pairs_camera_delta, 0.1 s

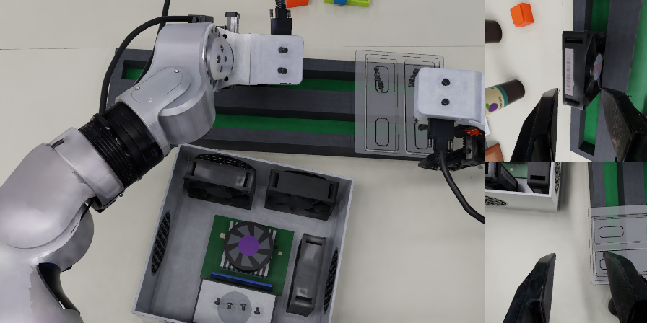R 194 -18 619, -46 25 85, 13 -93 34, 38. L -10 -120 682, 23 -15 96, -4 99 17, 32. Camera 721, 0 -34 -94

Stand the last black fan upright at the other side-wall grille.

R: position x=+0 y=+0 z=+0 grip=-1 | L: position x=+1 y=-1 z=+7 rotation rx=+0.4 ry=+0.0 rz=+0.0 grip=+15
